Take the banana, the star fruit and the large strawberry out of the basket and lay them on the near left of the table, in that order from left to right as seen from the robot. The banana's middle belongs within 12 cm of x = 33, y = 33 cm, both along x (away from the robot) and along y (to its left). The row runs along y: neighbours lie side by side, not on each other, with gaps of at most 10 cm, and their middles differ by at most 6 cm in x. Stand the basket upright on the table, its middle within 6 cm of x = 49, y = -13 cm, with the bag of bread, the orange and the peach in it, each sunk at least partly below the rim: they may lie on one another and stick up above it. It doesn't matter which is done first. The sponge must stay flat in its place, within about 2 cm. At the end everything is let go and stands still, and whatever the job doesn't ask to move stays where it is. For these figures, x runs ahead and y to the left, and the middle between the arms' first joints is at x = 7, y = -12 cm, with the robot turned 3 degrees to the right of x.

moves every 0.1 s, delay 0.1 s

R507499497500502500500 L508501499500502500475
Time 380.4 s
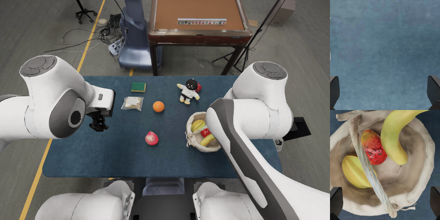C566 R558645294500600496501496400085e559555179 L438638299502600503499503400085e434557178

R513498493500504500500 L516501498501505500475
R531496485500508500500 L536503496501511501476
R547494476501512499500 L554505494502516501491
R566492464501517499500 L574507492503521501500
R577491455502520498500 L586509490503525502500
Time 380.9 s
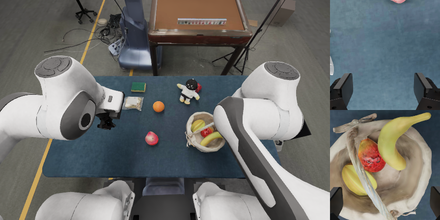C566 R568643292499600496491496400085e557557176 L451638298500600504486504401060e432557178

R582492449502522498500 L591512488503527502500
R583493447502522498500 L593513488502528502500
R581494447502521498500 L593515491501528503500
R580495448501521499500 L593516493500528503500
R579495449501520499500 L596515496499528503500
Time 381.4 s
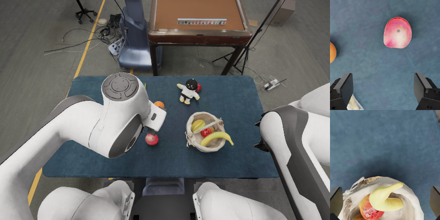C566 R597639277499600499464498407085e551562169 L481640293498599511456509411060e430556181

R579494450500520499500 L598515498498528503500
R576492455500519499500 L600515498498529504500
R573491459499518499500 L600515499498529505500
R564494467498514500500 L600515500498529506500
R558497473497512500500 L600515500498529506500
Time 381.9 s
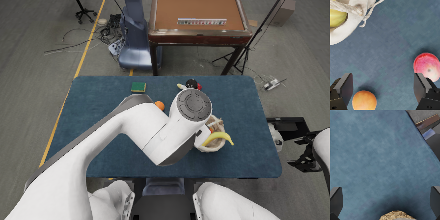C566 R626635259500600504438503421085e545562169 L520643288497599515425508435060e438550199

R546501481496508500500 L596515501498527506500
R537503486495506500500 L592515501498526505500
R525505491495502500500 L580515502498522505500
R517505493496500500500 L569514502498518505500
R513505495496499500500 L550512502498513505500
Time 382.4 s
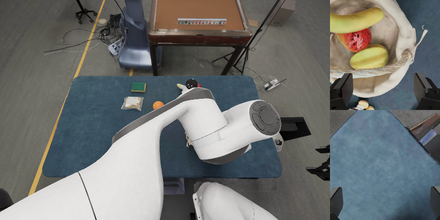C566 R636634255500600503431502427085e546560173 L548645286497598518408504460060e449549218

R511505495497499499500 L537509502498509504500
R510504495497499499500 L522506503498504503500
R510504495497499499500 L511504503499502503500
R508504495497499500500 L505503503
R507503497 L502503502
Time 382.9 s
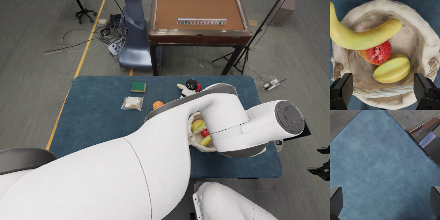C566 R637635254500600502431501427085e547559175 L559647286497599517405502469060e456552229

R504502498 L502504502
R502501500 L502504501
L502504501
L503504501
R498499500 L502503501
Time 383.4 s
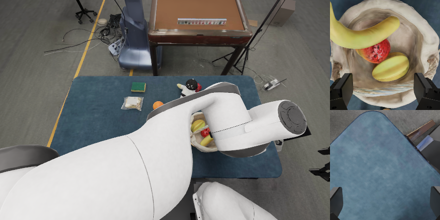C566 R639636254500600499432499427085e548557177 L559647286495598517404500471060e456552230

R498499500 L502502500
R498499500 L500500500
R498499500
R498499500 L499498499
R498499500 L499498499
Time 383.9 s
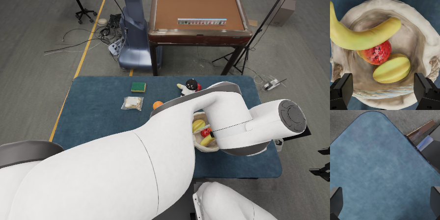C566 R639636254500600500432499427085e548557177 L560648287494599516405499470060e457553231

R498499500 L498498500
R498499500 L498499500
R498499500 L498499500
R498499500 L498499500
R498499500 L498499500
R498499500 L498499500
R498499500 L498499500
R498499500 L498499500
R498499500 L498499500
L498499500
R498500500 L498499500
R498501500 L498499500
R498502500 L498499500
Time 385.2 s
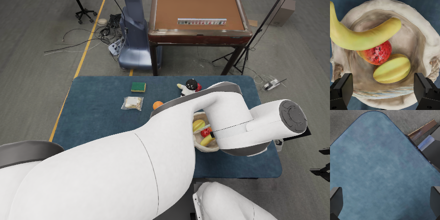C566 R639635254500600500432500427085e548558176 L560648286494599516405500470060e457553231

R498502500 L498499500
R498502500
R498501500
L498501500
L499502500
hold
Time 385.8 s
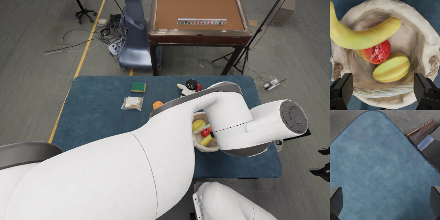C566 R639635254500600500432500427085e548558176 L560648286494598517405499470060e457553231

hold
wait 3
L503505501498497497500
L506510501497495494500
L513521501494489489500
L519531500490485485500
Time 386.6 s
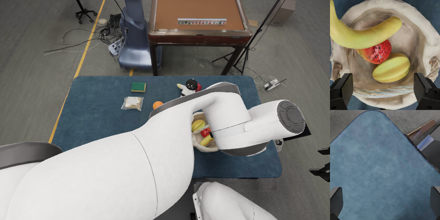C566 R638635254500600500432500427085e548558176 L561649287497599516406503466060e457553232

L522538500487482483500
L525542501485481483500
L527543502483482483500
L528543501483482484500
L528540501483483485500
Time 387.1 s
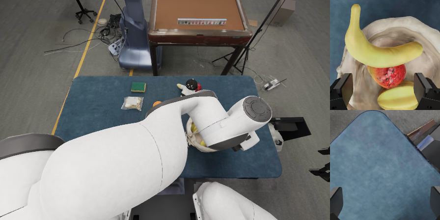C566 R638635254500600500432500427085e548558176 L565660287513599505416514448060e458554235

L528537501484484486500
L527534501484485487500
L526532501485486488500
L525530501485487489500
L525528500485487489500
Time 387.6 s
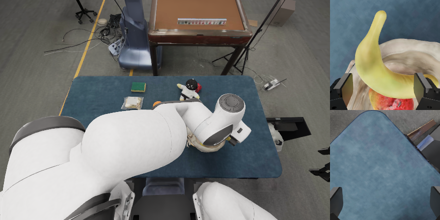C566 R638635254500600500432500427085e548558176 L571672288527596493429515431060e461558244

L523524500487489490500
L522521500488491491500
L518514500491494494500
L516508500493497495500
L515503500495498496500
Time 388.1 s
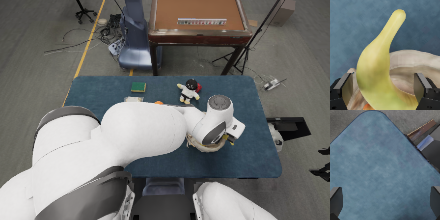C566 R638635254500600500432500427085e548558176 L574679288535593487439512422060e463562251

L515501500496499496500
L515500500496499496500
L514501500496499496500
L513502501496499496500
L509504502497500497500
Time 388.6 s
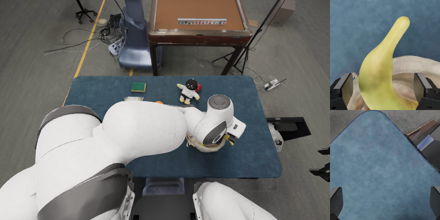C566 R638635254500600500432500427085e548558176 L577679288537592485441511420060e464563253

L505504502
L502503501
hold
L499498498
L499497498
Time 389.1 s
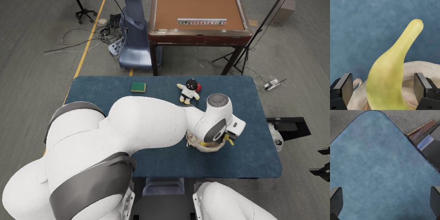C566 R638635254500600500432500427085e548558176 L579680288539590483440511420060e464565255

L498497499
L497498500
L497498500
L497498500
L497498500
L497498500
L497498500
L497498500
L497499500
L496500499
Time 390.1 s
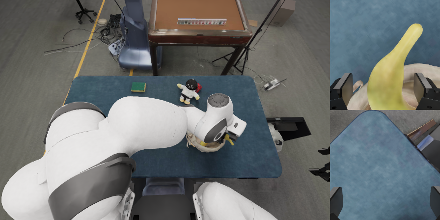C566 R638635254500600500432500427085e548558176 L579679288539590483440511421060e464565255

L496501499
L496502499
L497502499500500501460
L498501500500500501460
L500500500500500501460
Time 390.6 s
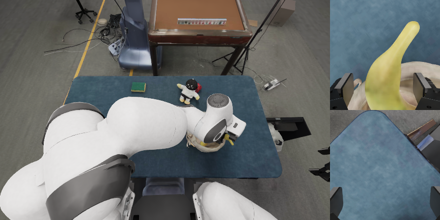C566 R638635254500600500432500427085e548558176 L578680288539591484440511421051e464564255

L500500500500500501460
L501500499500500500470
L501500499500500500471
L501500499500500500471
hold
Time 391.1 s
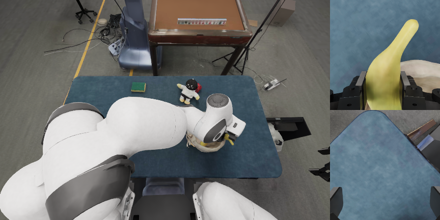C566 R638635254500600500432500427085e548558176 L578680288539591484440511421029e464564254

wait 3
L499492500501501501490
L498484500
L497470500502503501490
L497458501502503500490
L499447500
L500440499
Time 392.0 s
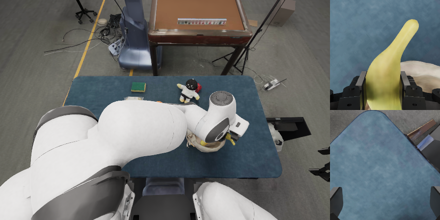C566 R638635254500600500432500427085e548558176 L577671288537592485439512422029e462560249

L500436498499501499490
L500435498498500499490
L501433499
L503432500
L504436501
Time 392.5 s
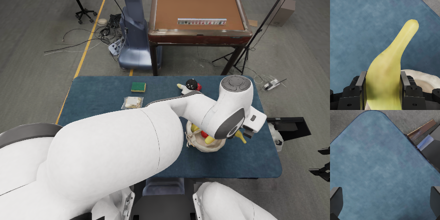C566 R638635254500600500432500427085e548558176 L578646286537591484438512423029e457554238

L505441502
L491457504497496500490
L476472507495492501490
L450494510492487503490
L430510513491483505490
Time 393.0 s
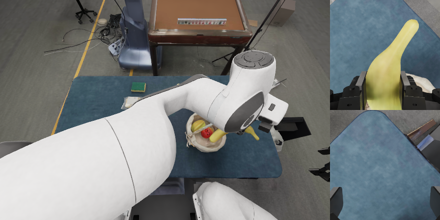C566 R638635254500600500432500427085e548558176 L576629285538591483440510421029e453552230

L412524514491481507490
L403531513491480508490
L400533510492480508490
L400533508492480508490
L402533507492480508490
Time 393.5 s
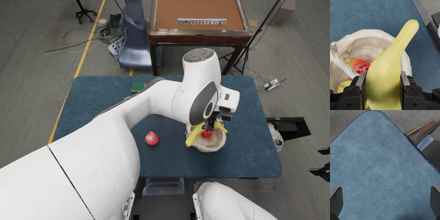C566 R638635254500600500432500427085e548558176 L542638291535591479463492407029e446549216

L403532507492480507490
L405532507492480507490
L406532508492480508490
L407532508492480508490
L406532508492480509490
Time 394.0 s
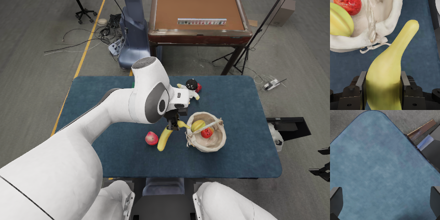C566 R638635254500600500432500427085e548558176 L511648294533592477487480403029e442549206

L404532508491480510490
L403532508491480511490
L403532508491479512490
L404532508491479512490
L405532508491479512490
